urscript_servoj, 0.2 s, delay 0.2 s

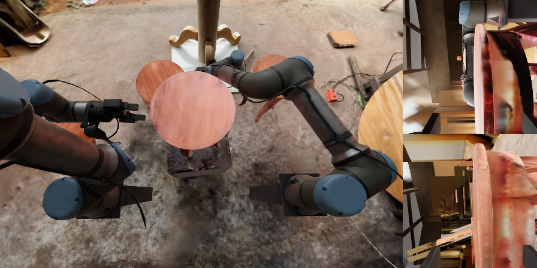R joints -64 -181 -39 -139 198 -90, 670 65 448, -12 99 -1, 0 -1 -100, 87. L joints -48 -94 -139 -126 42 -90, 281 208 819, -4 -100 -2, 0 2 -100, 87. Camera 16 6 1428, 29 -1 -96, -1 -100 0
servoj([-1.1140, -3.1628, -0.6841, -2.4293, 3.4495, -1.5666]) # right
rq_move(3) # right
servoj([-0.8436, -1.6481, -2.4299, -2.2068, 0.7369, -1.5702]) # left
rq_move(1) # left

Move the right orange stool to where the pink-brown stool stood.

halt
